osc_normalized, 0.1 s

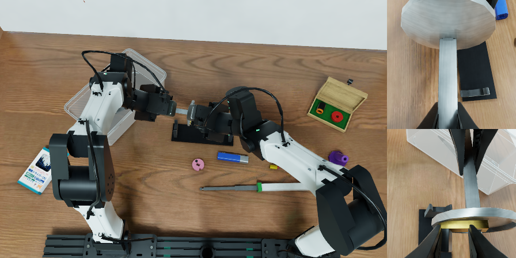R 346 53 168, 35 75 -56, 92 -15 37, 22. L 383 138 155, 16 -68 -72, -93 13 -33, 14. Camera -23 57 933, 41 0 -91, 4 -100 2

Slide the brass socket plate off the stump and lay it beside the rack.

[-0.003, 0.001, -0.001, 0.005, 0.002, 0.001, 0.50, 0.000, 0.000, 0.000, 0.000, 0.000, 0.000, 1.00]
